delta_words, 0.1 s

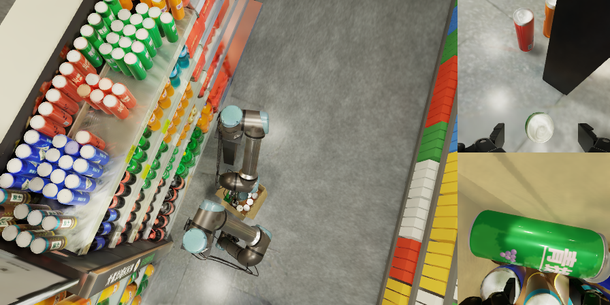R 65 2433 180, -13 99 6, 36 -1 93, 65. L 9 2374 -123, -35 93 -13, -36 0 93, 87. Camera 2610, 0 98 22, 100 0 0

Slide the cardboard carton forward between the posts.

R right 6 down 8 away 12 tipnear 1 open 1 L right 0 open 1
